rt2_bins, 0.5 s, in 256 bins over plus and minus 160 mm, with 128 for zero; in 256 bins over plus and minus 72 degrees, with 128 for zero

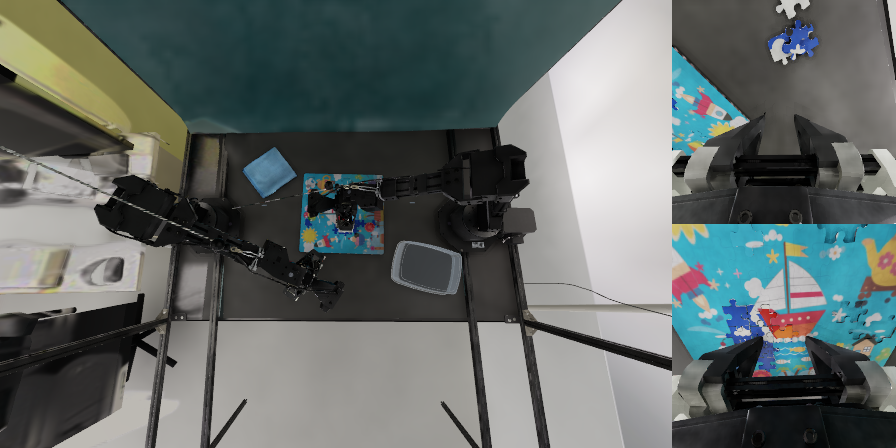R 35 -30 25, 0 0 -100, 100 -3 0, 51. L -169 100 60, 1 2 -100, -83 56 0, 35. Camera -156 -10 807, 20 2 -98, 0 -100 -2

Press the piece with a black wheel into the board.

0 128 128 128 128 128 128 44 95 97 100 128 128 122 111
